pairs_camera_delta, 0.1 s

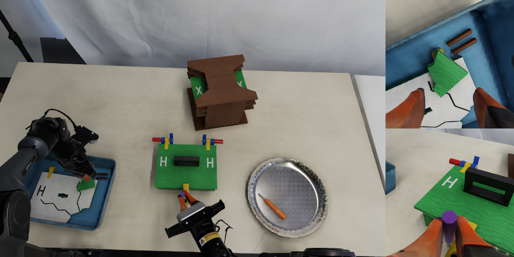R -24 192 736, -45 -56 70, 88 -40 25, 12. L -339 133 817, 1 60 80, 84 43 -33, 43. Camera 878, 2 -46 -89

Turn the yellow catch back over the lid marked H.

R: position x=+5 y=+14 z=+19 rotation rx=-2.1 ry=+1.7 rz=-1.5 grip=-12 | L: position x=+0 y=+0 z=+0 grip=+1
